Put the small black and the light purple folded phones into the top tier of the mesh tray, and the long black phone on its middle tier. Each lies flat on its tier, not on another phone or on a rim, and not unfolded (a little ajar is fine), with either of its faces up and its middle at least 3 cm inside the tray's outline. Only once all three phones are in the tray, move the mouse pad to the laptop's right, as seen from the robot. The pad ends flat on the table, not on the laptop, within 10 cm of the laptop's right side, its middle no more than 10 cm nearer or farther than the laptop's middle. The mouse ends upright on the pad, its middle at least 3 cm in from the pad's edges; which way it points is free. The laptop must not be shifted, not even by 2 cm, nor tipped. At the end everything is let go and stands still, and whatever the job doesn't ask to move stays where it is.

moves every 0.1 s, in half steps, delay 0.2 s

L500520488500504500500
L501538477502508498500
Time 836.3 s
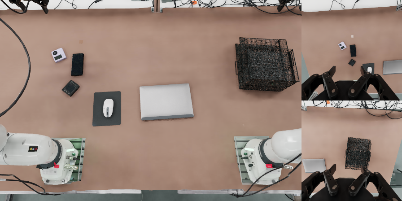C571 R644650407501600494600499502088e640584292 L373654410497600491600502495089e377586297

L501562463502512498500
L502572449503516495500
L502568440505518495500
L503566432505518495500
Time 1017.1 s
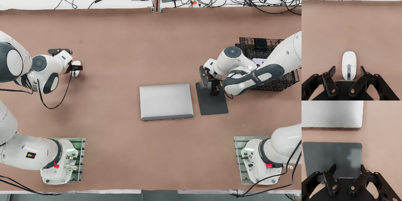C571 R588756363501600493492507599088e638597319 L376749395500590543600501499088e383599318

L507528513
L506522511
L506518507
L505516505
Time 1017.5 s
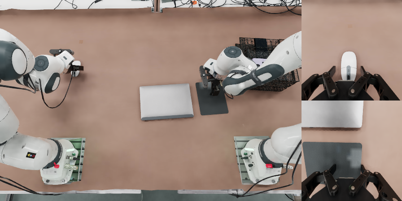C571 R588756363501600493492507599088e638597319 L376751396500591542600501498088e384601320

L505514503
L503512504
L500506502
hold
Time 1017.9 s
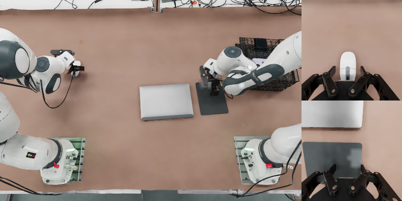C571 R588756363501600493492507599088e638597319 L377753396501590543600500497088e384602322

hold
L500496500
L500496498
L500496498
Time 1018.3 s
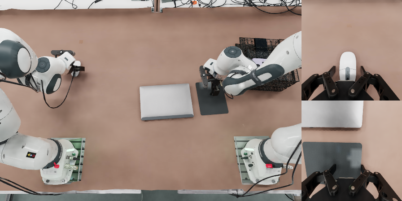C571 R588756363501600493492507599088e638597319 L377753397501590544600500497088e384603323

L500496498
L500496498
L500496498
L500496498
L502496498
L502496498
L502496498
L502496498
L502496498
L502496498
L502496498
hold
hold
hold
L499500496
L499500496
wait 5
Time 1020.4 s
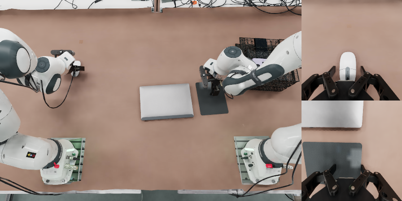C571 R588756363501600493492507599088e638597319 L377753397501590544600500497088e384603322

L500502500500500500460
L500502500500500500460
L500502500500500500460
L500502500500500500460
L500502500500500500460
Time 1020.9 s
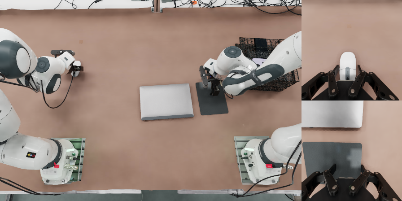C571 R588756363501600493492507599088e638597319 L377753397501590544600500497058e384603322

L500502500500500500460
L500502500500500500460
hold
hold
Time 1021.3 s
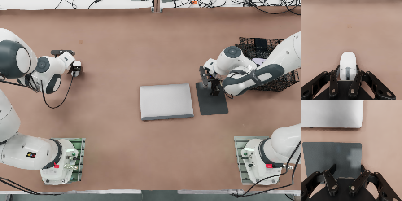C571 R588756362501600492492508599088e638597318 L377753397501590544600500497058e384602321

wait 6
R500478502 L502480500
R501456504 L502460500500502500490
R500418508 L521428494500506500490
R504384511502500500500 L541400490500512500490
R511370514 L562400481502514500490
R518370511507498496500 L576410474502514500490
R522378506507498496500 L585428468502516500490
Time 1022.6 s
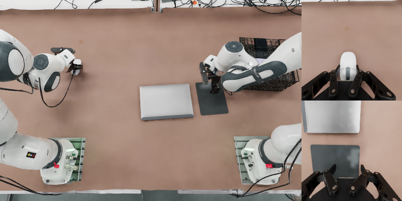C571 R585744364499600491493509599088e638592311 L382745397503590543600500493058e383597315

R522410498507498496500 L568452474500514500490
R527414501507500496500 L567468478500512502490
R527414503506500499500 L568476482500512502490
R526404509 L580480482500514502490
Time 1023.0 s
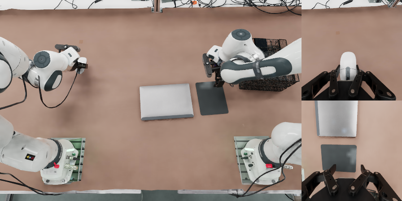C571 R586729365501600492492508599088e633585295 L394737393507590543599499486058e385591305

R523416512506498501500 L564482485502512502490
R524410520508498500500 L564482485502512502490
R526404525509500502500 L564482485503512504490
R528396529507500505500 L574482485503514504490
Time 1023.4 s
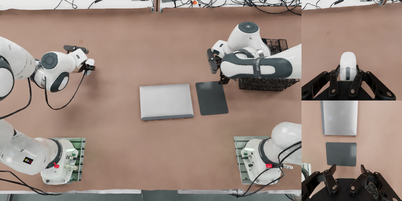C571 R590719366503600492492508599088e627583283 L406736389510590542598498479058e388590302

R520410527507500507500 L561484488503512504490
R522410526508498509500 L565484487502512502490
R526412527506498509500 L567484488502512502490
R533406530506498509500 L573484489502514502490
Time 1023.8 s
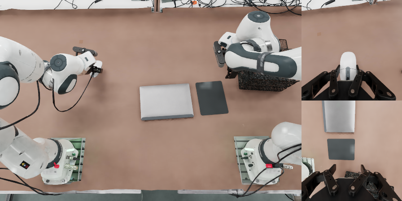C571 R596709369504600494493506600088e624582274 L418736386513590541596499473058e393589300

R522418526506498509500 L560484494503512504490
R524422528506498511500 L566482495505512503490
R531424530506496511500 L571482498505512503490
R542422534506496511500 L583482497504514501490
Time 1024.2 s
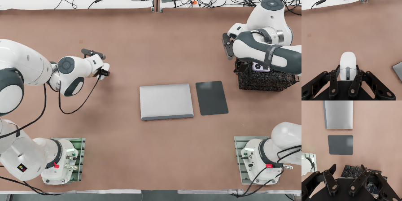C571 R603699373505600494494506600088e623582270 L429736382515590540594499467058e397589298

R535432530506496511500 L568484503502512502490
R542436534506498511500 L570486504502512502490
R550440537506496509500 L574488503502512502490
R564440542506496509500 L589490498504512501490
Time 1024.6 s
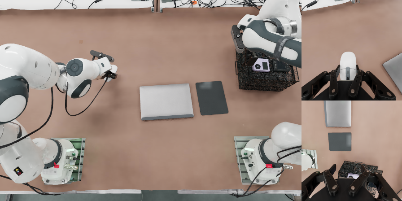C571 R610692377504600495494505600088e624582269 L440735379518590539592499461058e401589295

R552446536506496507500 L578492501504510501490
R559450539505496505500 L582496500504512501490
R562452543505494505500 L580500504503512504490
R571452547505494505500 L587502507503514504490
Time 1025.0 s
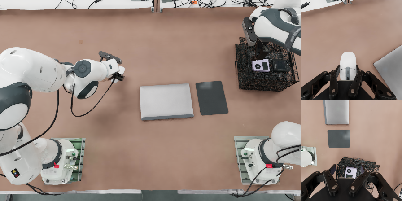C571 R620687381502600496495504600088e625582270 L452733375521590538589498455058e403590293

R558460543505494505500 L576504511504510501490
R561462547505494505500 L583506508504510501490
R561464551504494507500 L589508504504510501490
R570462555504494507500 L600508500502512502490
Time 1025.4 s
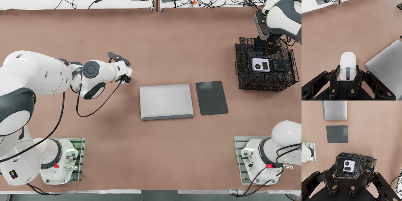C571 R630682385503600498495503600088e627581271 L462732373523590537586499449058e406590291

R557468550504494507500 L584508503502510502490
R553470548504494507500 L588508502502510502490
R548472545503492505500 L590508502502510500490
R552468547503492505500 L602508500502512500490
